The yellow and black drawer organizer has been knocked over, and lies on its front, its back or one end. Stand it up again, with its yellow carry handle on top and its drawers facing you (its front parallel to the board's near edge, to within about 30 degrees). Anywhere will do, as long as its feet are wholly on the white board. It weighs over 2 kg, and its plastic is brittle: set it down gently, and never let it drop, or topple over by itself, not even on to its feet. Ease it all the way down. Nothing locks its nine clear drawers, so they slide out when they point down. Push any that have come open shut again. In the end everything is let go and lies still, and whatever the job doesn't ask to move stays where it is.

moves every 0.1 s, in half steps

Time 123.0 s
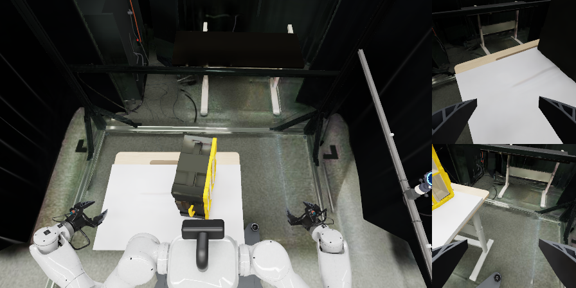C559 R598798341473557578594498534089e592730222 L364797340540557571588498452090e395764240

Le489476485
Le477452472
L501506494e472438469
L502508492e473434473
L502510492e472432479
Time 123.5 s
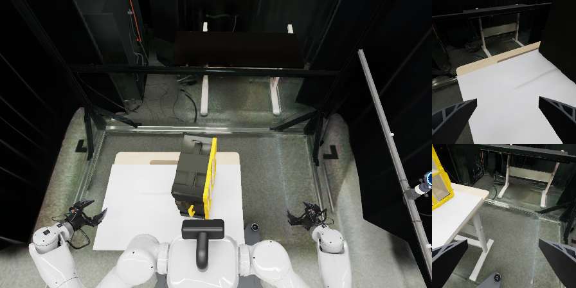C559 R598798341473557578594498534089e592730222 L363796341540556572588499452090e390753235

L502510492e473432484
L501508496e470422489
L500506498e469414493
L500506498e467410501
L502504500e470414506
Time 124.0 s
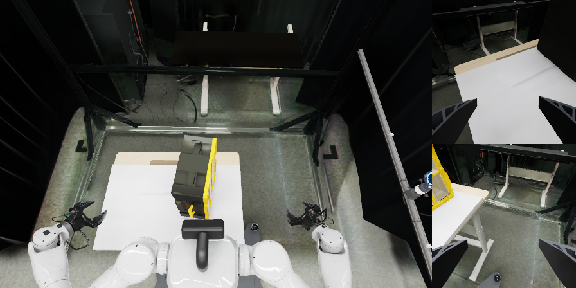C559 R598798341473557578594498534089e592730222 L364797340541558571587499451090e385740233

L502504502
L499500504
L500496508
L501498506
hold
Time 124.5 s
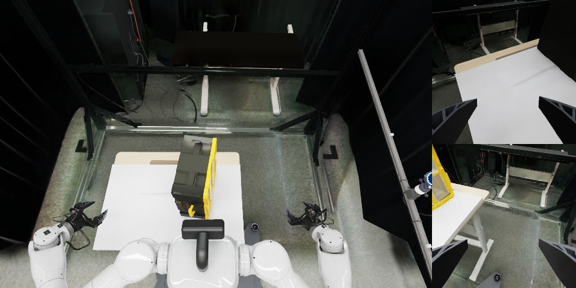C559 R598798341473557578594498534089e592730222 L364798340540558571587498452090e383734234

hold
hold
hold
hold
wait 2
L556500488507498495492
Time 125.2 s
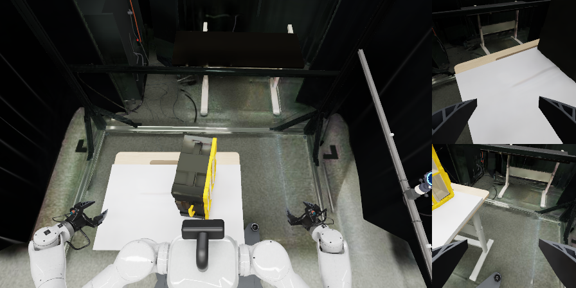C559 R598798341473557578594498534089e592730222 L365797340540556572588499452088e385734232

L612502474516498493492
L638508461517498489488e596548417
L636508461517496489492e609556424
L636500471521496488488
L636500471521496488492
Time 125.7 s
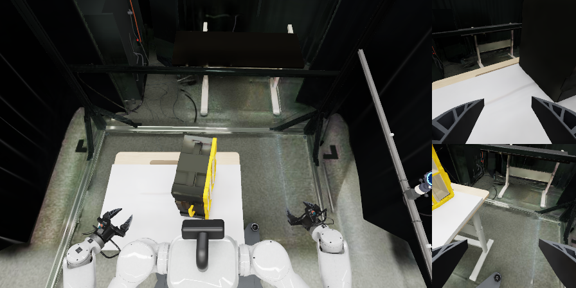C559 R598798341473557578594498534089e592730222 L399798332543541581588501453070e407741215

L635504467517496487488e623528454
L635506465517496487491e634526460
L635500475521494488488
L635502475517496487492
L637504475517496487488
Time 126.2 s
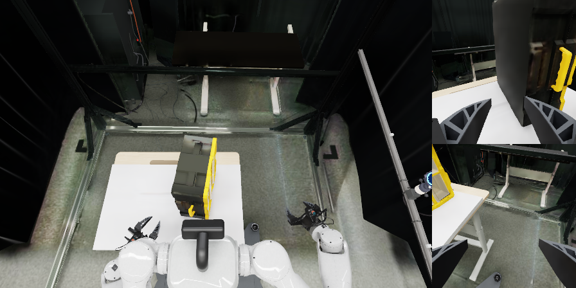C559 R598798341473557578594498534089e592730222 L435799324544523587589501454050e436743207

L636504479517494487491e631496503
L627504490515494487488e617500510
L616502501517494487492
L592506500512496490493
L571506502508498492500
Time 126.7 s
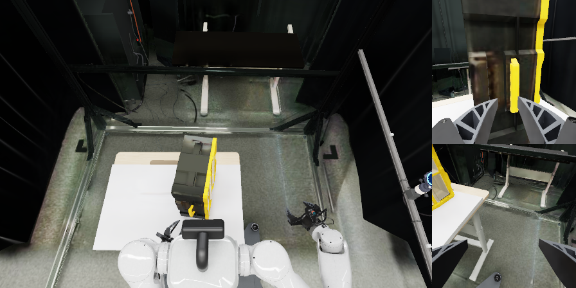C559 R598798341473557578594498534089e592730222 L464800322543507590590501457035e459742209

L536502504503498495500e494500499
L512502503e479500493
L507502495
hold
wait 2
L507502516
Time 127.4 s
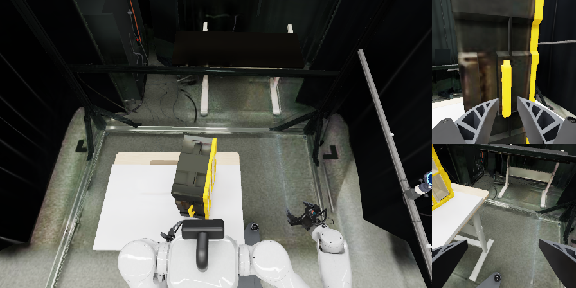C559 R598798341473557578594498534089e592730222 L467801323543505590590499457034e458743209

L513504534500502500500
L518502549e477540509
L520500556e471544510
L523498544
L517496535
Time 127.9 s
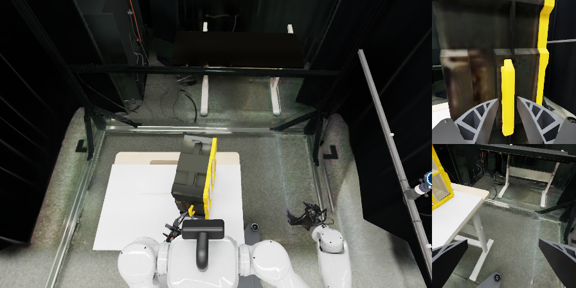C559 R598798341473557578594498534089e592730222 L471802333544506590590499456034e455750211

L505498522502502500490e479518503
L499498512500500500490e469512499
L501502504500502500471
L499500504500502500475
L497500505500500500484
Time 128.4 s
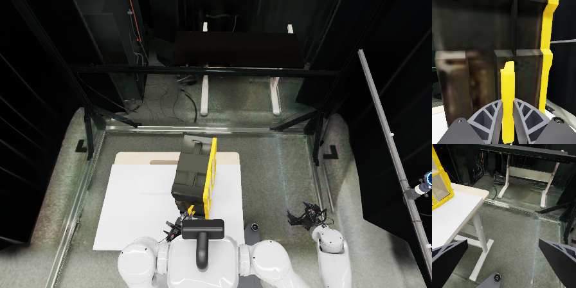C559 R598798341473557578594498534089e592730222 L472801335544505589590500456016e450752211

L497500505500500500484
L486498491500504500484
L474496478498510500490
L458490460498516502490
L445482451497522503490
